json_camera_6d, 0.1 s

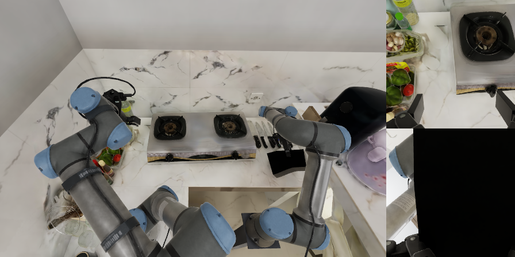R 598 188 987, -10 83 -55, 60 49 63, 77. L -306 -17 752, 0 21 98, 100 -1 0, 88. Camera 992, 2 -64 -77
{"right": {"position": [0.598, 0.188, 0.987], "rotation": [-0.793, 0.268, 0.547, 0.600, 0.494, 0.629], "gripper": 0.077}, "left": {"position": [-0.306, -0.017, 0.752], "rotation": [-0.009, -0.978, 0.206, 1.000, -0.009, 0.003], "gripper": 0.088}}

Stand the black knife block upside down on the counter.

{"right": {"position": [0.596, 0.196, 0.995], "rotation": [-0.958, 0.104, 0.267, 0.278, 0.560, 0.780], "gripper": 0.037}, "left": {"position": [-0.306, -0.017, 0.752], "rotation": [-0.009, -0.978, 0.206, 1.000, -0.009, 0.003], "gripper": 0.088}}
